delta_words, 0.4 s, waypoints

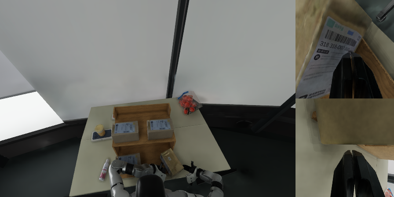R 241 989 276, -71 51 48, -21 -81 55, 0. L 108 975 246, 75 65 13, -39 60 -70, 0. Camera 1043, -1 71 70, 100 1 0

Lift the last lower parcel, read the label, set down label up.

R right 14 up 36 near 41 tipaway 17 cw 16 tipleft 4 L left 57 up 36 away 111 tipaway 12 ccw 1 tipleft 6
